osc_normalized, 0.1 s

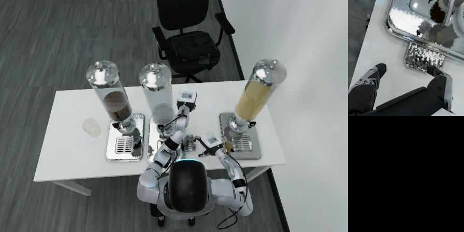R 271 -93 68, 2 44 -90, 93 32 18, 73, tips 12 90 173, 10 183 179, -1 112 104, -22 117 102, -41 127 102. L 460 -71 242, 26 -44 -86, 93 -11 34, 31, tips 13 110 163, 20 162 176, 17 112 102, 38 117 97, 57 126 94. Camera -125 38 1145, 48 0 -87, -1 -100 0

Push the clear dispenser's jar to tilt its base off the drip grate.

[0.015, -0.001, -0.022, -0.082, 0.018, 0.079, -0.33, 0.000, 0.006, -0.001, -0.001, -0.008, 0.000, 0.000, 0.000, 0.000, 0.000, 0.000, 0.000, 0.000, 0.000, 0.000, 0.029, 0.001, 0.000, -0.003, -0.003, -0.002, 0.43, 0.000, 0.000, 0.000, 0.000, 0.000, 0.000, 0.000, 0.000, 0.000, 0.000, 0.000, 0.000, 0.000, 0.000, 0.000]
